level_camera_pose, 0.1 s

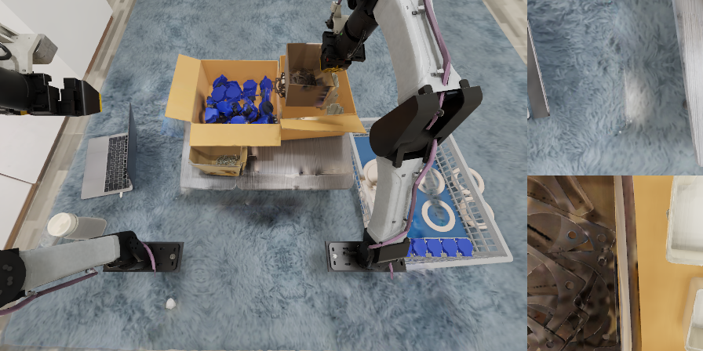R 171 411 487, -17 94 28, 98 16 8, 3. L -389 318 285, 2 88 47, 100 -2 -2, 94. Camera 618, -1 93 38, 100 1 0
R543603372483594528598516508003 L403580321502588547600498498094

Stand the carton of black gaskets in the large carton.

R542609373483595525599515508001
